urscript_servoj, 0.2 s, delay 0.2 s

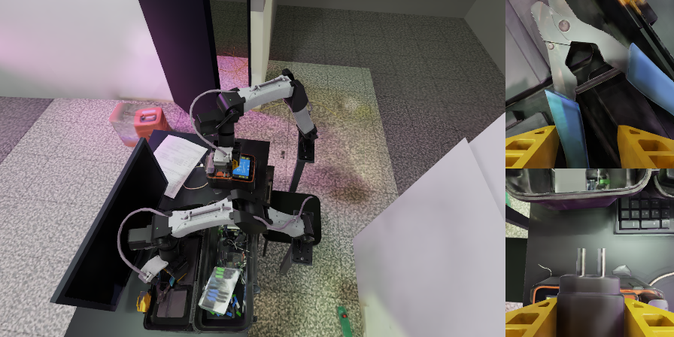R joints 35 115 117 -78 -23 -56, 314 73 209, -5 45 -89, 100 8 -1, 38. L joints 17 132 117 -67 -27 -44, 437 440 93, -2 48 -88, 89 -40 -24, 38. Camera 154 534 985, 7 -51 -86, -99 -14 0
servoj([0.6136, 2.0108, 2.0476, -1.3593, -0.4021, -0.9814]) # right
rq_move(153) # right
servoj([0.2906, 2.3026, 2.0430, -1.1760, -0.4748, -0.7685]) # left
rq_move(151) # left

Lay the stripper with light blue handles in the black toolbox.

rq_move(255) # right
servoj([0.3080, 2.2638, 2.0024, -1.1556, -0.4688, -0.7435]) # left
rq_move(154) # left
